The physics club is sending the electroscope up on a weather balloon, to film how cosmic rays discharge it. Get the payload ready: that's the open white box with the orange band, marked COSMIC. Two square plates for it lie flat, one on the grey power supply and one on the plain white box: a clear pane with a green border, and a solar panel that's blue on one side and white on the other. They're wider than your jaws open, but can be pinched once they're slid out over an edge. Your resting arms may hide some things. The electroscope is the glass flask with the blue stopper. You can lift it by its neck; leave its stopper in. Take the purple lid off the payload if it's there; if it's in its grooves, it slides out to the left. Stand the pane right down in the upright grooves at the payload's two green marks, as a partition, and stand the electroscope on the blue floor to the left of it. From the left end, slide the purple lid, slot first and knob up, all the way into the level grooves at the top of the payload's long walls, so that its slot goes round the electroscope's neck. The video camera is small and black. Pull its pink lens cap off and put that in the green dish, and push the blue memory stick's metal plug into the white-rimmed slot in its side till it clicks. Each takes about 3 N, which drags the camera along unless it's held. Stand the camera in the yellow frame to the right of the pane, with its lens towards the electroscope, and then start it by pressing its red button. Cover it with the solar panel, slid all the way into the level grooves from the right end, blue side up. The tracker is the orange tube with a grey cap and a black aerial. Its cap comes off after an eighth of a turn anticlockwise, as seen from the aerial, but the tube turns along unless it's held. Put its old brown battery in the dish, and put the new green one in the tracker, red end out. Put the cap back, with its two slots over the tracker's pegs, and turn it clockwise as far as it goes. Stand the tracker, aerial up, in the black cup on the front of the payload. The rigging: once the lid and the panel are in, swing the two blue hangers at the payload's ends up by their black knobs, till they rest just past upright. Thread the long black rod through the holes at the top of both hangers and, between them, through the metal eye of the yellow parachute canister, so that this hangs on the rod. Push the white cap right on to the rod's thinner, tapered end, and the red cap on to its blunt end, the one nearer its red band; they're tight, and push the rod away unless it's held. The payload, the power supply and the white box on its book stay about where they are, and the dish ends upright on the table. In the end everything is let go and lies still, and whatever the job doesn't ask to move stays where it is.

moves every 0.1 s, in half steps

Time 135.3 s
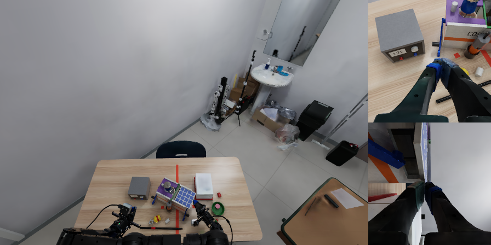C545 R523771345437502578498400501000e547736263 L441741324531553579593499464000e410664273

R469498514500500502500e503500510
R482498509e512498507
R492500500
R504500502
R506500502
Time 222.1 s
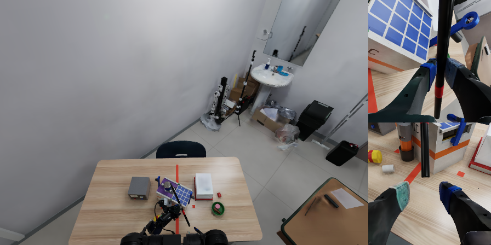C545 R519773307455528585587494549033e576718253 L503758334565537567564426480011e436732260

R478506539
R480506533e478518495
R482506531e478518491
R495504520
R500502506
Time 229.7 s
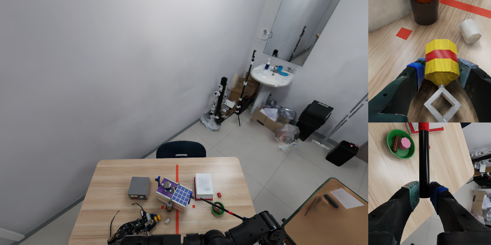C545 R591751315462558572532435569011e589674290 L466798325580542542546500411034e431729279

L500498502500500500466
L500498502500500500466
L498480500
L498462500
L476460493495500516490
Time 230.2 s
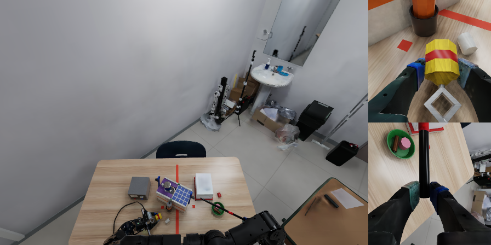C545 R591751315462558572532435569011e589674290 L467793326580544541545500411034e427726277

L455470484488504535490
L437480481483506549490
L427490480481508557490
L425494478479510559490e456436502
L429492480479510559490e465442510
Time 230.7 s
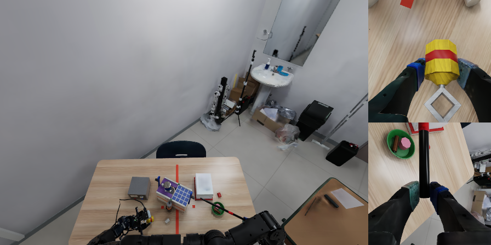C545 R591751315462558572532435569011e589674290 L455792321557577528540504408034e415714272

L429490486481510561490
L430488492483510559490
L435490489481510557490
L436492489481510557490
L440492489481510557490
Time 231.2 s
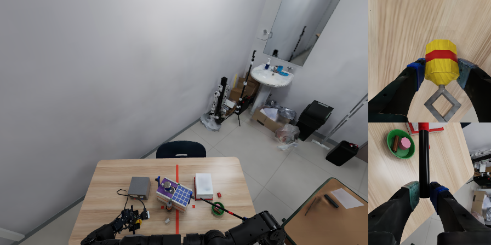C545 R591751315462558572532435569011e589674290 L433790317502600506529505404034e412708275

L442492489481510557490e506506532
L452494490481510551490e510510535
L450492495483510551490
L464502500490506538490
L482516497491506522490
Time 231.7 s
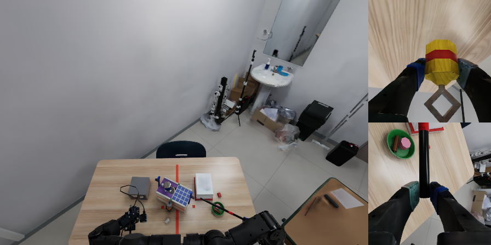C545 R591751315462558572532435569011e589674290 L421790314462592493521501402034e415712281

L492526498495504510490
L498534500
L500524498
L502510496
L500502496
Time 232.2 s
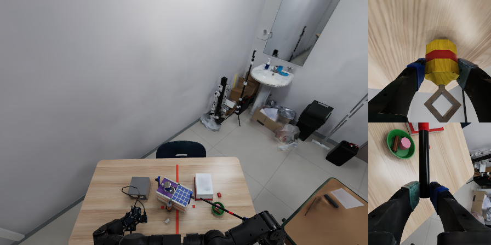C545 R591751315462558572532435569011e589674290 L420794314459591493520501402034e417715283

L500502496
L500502496
L498502494
L500500496
L498500498
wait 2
L500504498
L500510500
L500514500
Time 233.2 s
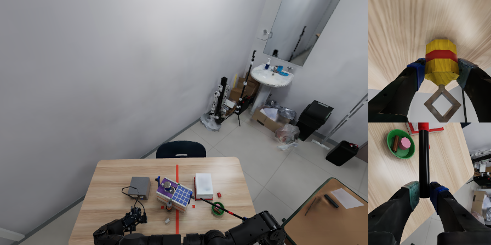C545 R591751315462558572532435569011e589674290 L420796314458591492520501402034e418715283

L502514500
L502508500
L502504500
L500500500
hold
L500498500
L502496500
hold
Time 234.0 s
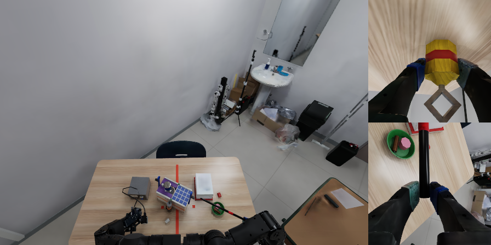C545 R591751315462558572532435569011e589674290 L420797314459591493519501402034e418716283

hold
hold
hold
L500500500500500500525
L498500500500500500525
L498500502500500500521
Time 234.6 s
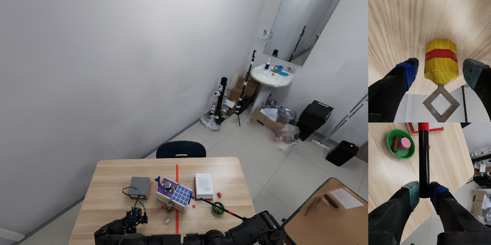C545 R591751315462558572532435569011e589674290 L421796314459591493519501402055e418716283

L500500502
L500500502
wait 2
L510480503
L518462503
L522438505510492495500
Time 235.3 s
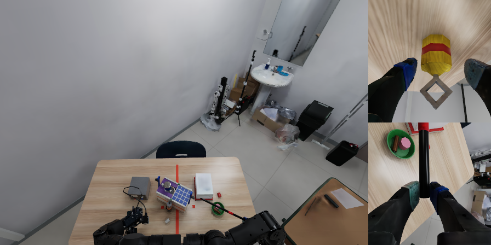C545 R591751315462558572532435569011e589674290 L423792313460591492520500402057e417714282

L518420507519484489500
L502422500529474481500
L490434493539464476500
L483464483541460476500
L481486479537462476500
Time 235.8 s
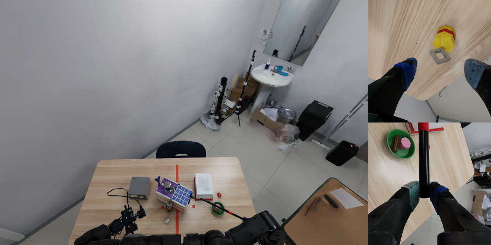C545 R591751315462558572532435569011e589674290 L426778315479597515549523416057e408699273

L483498473535462474500
L485498475537460474500
L485500473535462476500
L490504469533464474500
L492506470533462474500
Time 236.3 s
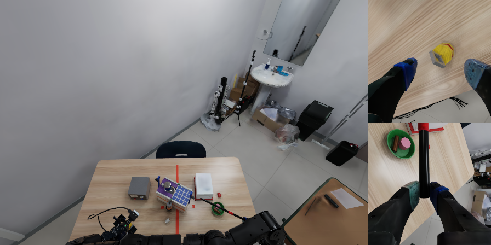C545 R591751315462558572532435569011e589674290 L425777313494588548581532451057e406689268

L490506469533460474500
L491506472536462472500
L491508474536462472500
L495520474536460472500
L499532474536460470500
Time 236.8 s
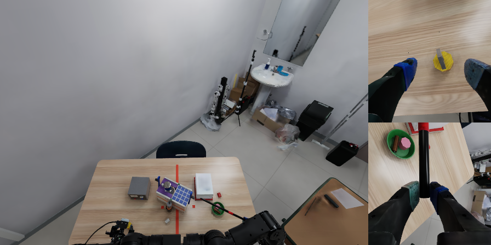C545 R591751315462558572532435569011e589674290 L422777311493566575598519492057e408694265

L503558472532464472500
L503576476531466474500
L507572484525472479500e555598445
L509564488517480485500e559580449
L507538486506488492500
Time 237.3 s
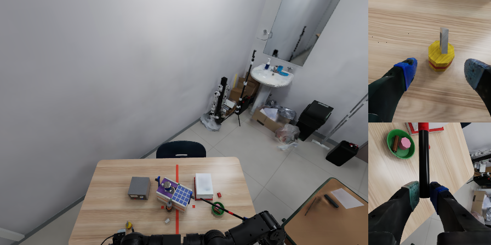C545 R591751315462558572532435569011e589674290 L422791308486550586599500516057e417713256

L505518486498494498500
L504502498
hold
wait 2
L495506514
L493512528500498502500
